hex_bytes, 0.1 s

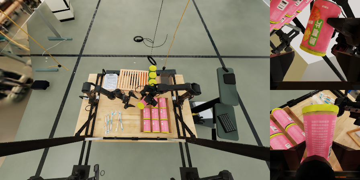R 83 859 255, -48 82 -30, -70 -16 70, 68. L -2 829 239, 91 0 -41, 33 -59 74, 80. Camera 1014, -1 91 41, 100 1 0

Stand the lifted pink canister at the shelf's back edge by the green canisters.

8198028067DA841859475800800800800800800000
